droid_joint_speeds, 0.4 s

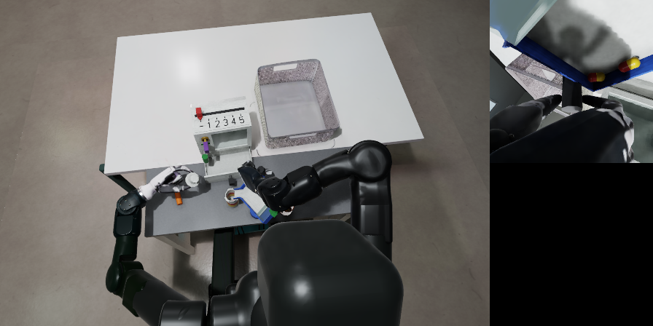R joints -107 -24 90 -26 -32 4 61, 406 -9 193, 59 -42 -69, 10 88 -46, 23, tips -15 83 173, -17 131 182, -23 96 122, -42 99 120, -60 102 115. L joints -22 41 -11 22 -42 -12 -53, 408 233 153, -28 -96 6, 96 -28 6, 40, tips -4 93 170, -6 150 180, 4 105 117, 24 109 118, 42 111 116. Camera 63 58 1043, 40 -1 -91, -8 -100 -2

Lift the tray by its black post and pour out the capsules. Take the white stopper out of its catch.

[-0.33, 0.21, 0.22, 0.27, 0.34, -0.13, -0.14, 1.00, 0.000, 0.000, 0.000, 0.000, 0.000, 0.000, 0.000, 0.000, 0.000, 0.000, 0.000, 0.000, 0.000, 0.000, 0.000, 0.00, 0.00, 0.00, 0.00, 0.00, 0.00, 0.00, 1.00, 0.000, 0.000, 0.000, 0.000, 0.000, 0.000, 0.000, 0.000, 0.000, 0.000, 0.000, 0.000, 0.000, 0.000, 0.000]
